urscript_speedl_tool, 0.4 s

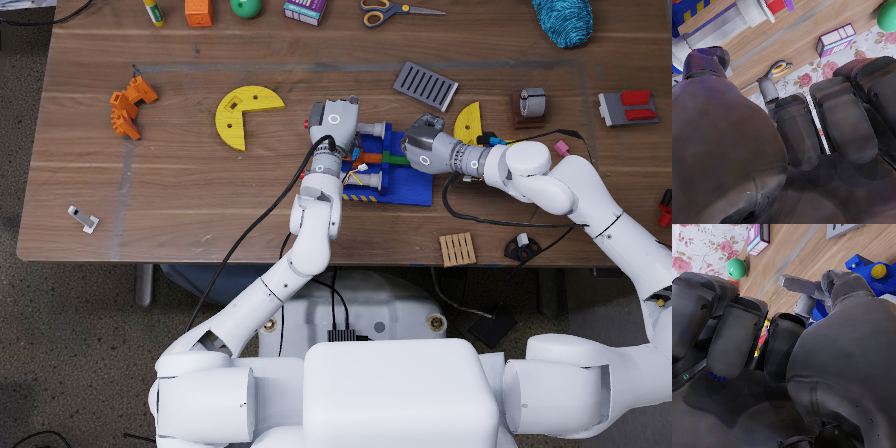R 178 1140 547, 6 50 87, 99 4 -9, 12, tips -53 -158 226, -52 -176 226, -25 -142 130, -7 -151 124, 12 -154 121. L 35 1152 568, 6 90 42, -19 -41 89, 34, tips -55 143 227, -55 187 228, -20 146 129, -1 148 123, 18 153 118. Camera 1279, 0 96 29, 100 0 0

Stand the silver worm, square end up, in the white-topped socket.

speedl(in_tool([-0.026, 0.001, 0.015, 0.00, 0.00, 0.00]), a=5) # right
rq_move(255) # right
set_thumb([0.000, 0.000, 0.000]) # right
set_index([0.000, 0.000, 0.000]) # right
set_middle([0.000, 0.000, 0.000]) # right
set_ring([0.000, 0.000, 0.000]) # right
set_little([0.000, 0.000, 0.000]) # right
speedl(in_tool([0.000, 0.000, 0.000, 0.00, 0.00, 0.00]), a=5) # left
rq_move(156) # left
set_thumb([0.000, 0.000, 0.000]) # left
set_index([0.000, 0.000, 0.000]) # left
set_middle([0.000, 0.000, 0.000]) # left
set_ring([0.000, 0.000, 0.000]) # left
set_little([0.000, 0.000, 0.000]) # left
